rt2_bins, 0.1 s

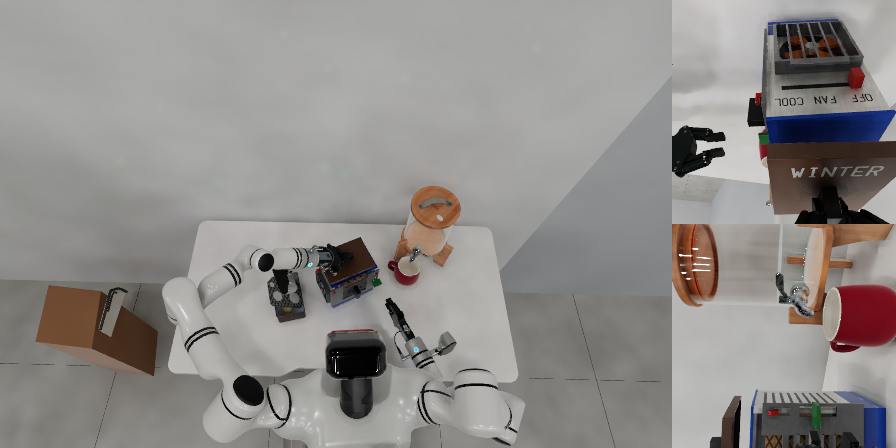R 334 -142 119, 91 40 -11, -10 -5 -99, 25. L 441 2 257, 30 -70 -65, 93 38 3, 14. Camera -93 44 1396, 50 -1 -87, -3 -100 0

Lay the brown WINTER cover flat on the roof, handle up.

0 128 128 128 128 128 128 149 129 128 126 127 129 129 255
